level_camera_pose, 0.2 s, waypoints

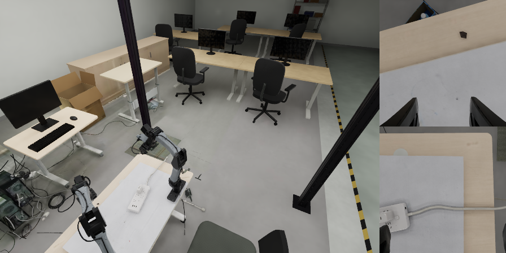R -334 1019 1017, -44 87 21, 42 0 91, 98. L -679 1180 677, -20 96 17, 64 0 76, 45. Camera 1338, 0 62 78, 100 0 0
R417755504456587521542500591098 L330795419480596517564500576045

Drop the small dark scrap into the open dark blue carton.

L329800427483597514565500576040
